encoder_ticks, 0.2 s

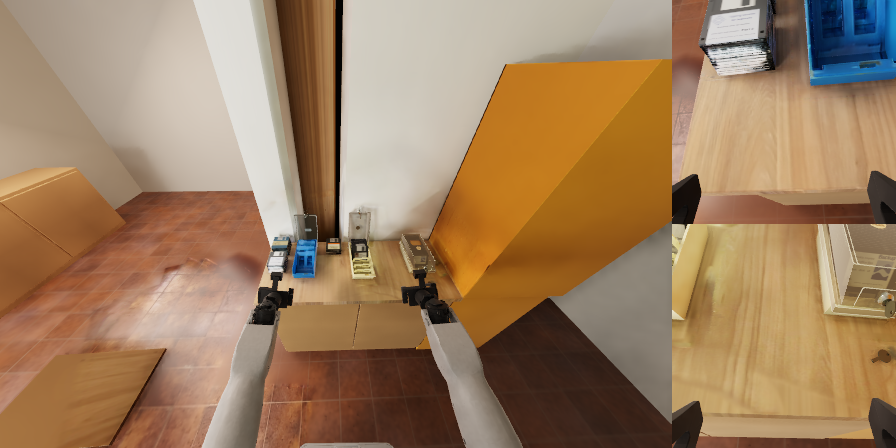R joints 5 -9 0 99 0 -39 0, 603 -281 160, 81 -6 -59, 3 -99 13, 89. L joints -5 9 1 -96 1 39 0, 602 300 145, 79 8 -61, 0 -99 -14, 89. Torso joints -76. Base. Camera 155 59 883, 77 -1 -64, -1 -100 0
2109,1949,2051,3169,2044,1600,2054,89,1988,2150,2058,950,2055,2492,2053,89,-76,0,0,2048

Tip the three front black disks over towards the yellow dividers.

2109,1949,2051,3169,2044,1600,2054,89,1988,2150,2058,950,2056,2492,2053,89,-76,10,0,2048
